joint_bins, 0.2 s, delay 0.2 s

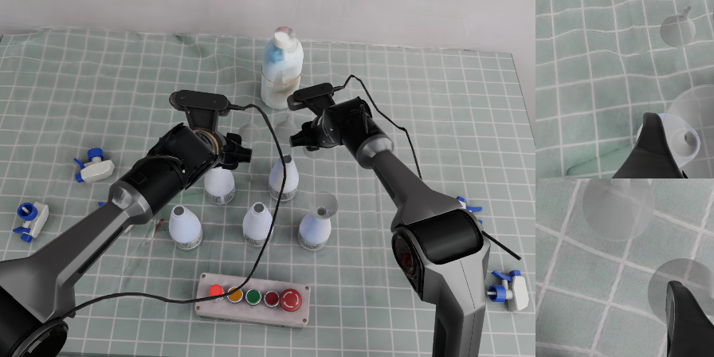R joints 19 124 -99 -5 43 6, 497 -109 52, 40 12 -91, 29 -96 1, 28. L joints -37 96 -81 22 48 -37, 391 81 187, 57 -7 -82, -13 -99 -1, 47. Camera -2 3 861, 44 -2 -90, 2 -100 3

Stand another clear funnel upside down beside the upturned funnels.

126 118 128 140 137 122 118 132 118 137 124 111 120 103
